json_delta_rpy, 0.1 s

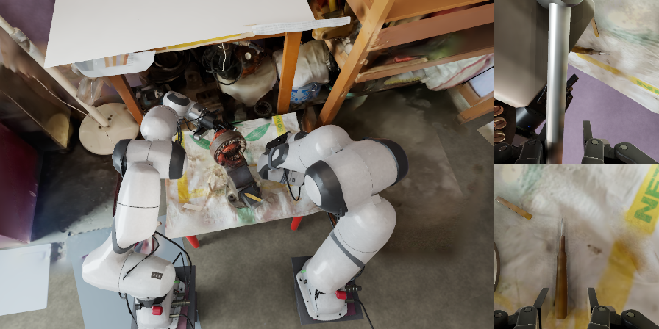R 445 -206 72, 25 10 -96, 47 -88 3, 40. L 585 -25 141, -49 -84 -24, 78 -30 -55, 32. Camera -181 -21 1212, 50 -3 -87, -8 -100 -1

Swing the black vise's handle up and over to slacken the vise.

{"right": {"position": {"x": 0.1, "y": -0.4, "z": -0.3}, "rotation": {"roll": -0.1, "pitch": 0.0, "yaw": 0.2}}, "left": {"position": {"x": 0.3, "y": -0.1, "z": 0.4}}}
